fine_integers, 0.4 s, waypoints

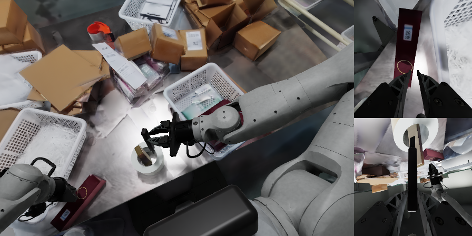R 310 23 245, 37 85 -37, -87 46 18, 22. L 286 360 92, 0 -1 -100, 76 65 0, 20. Camera 117 6 808, 36 -16 -92, -41 -91 0
31043,2325,24467,-9565,18270,8744,2192,28562,36003,9223,13053,28504,-62,1985

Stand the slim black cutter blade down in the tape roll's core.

30672,3558,20563,-9521,18496,8813,0,28549,36015,9216,13054,28514,-61,1944
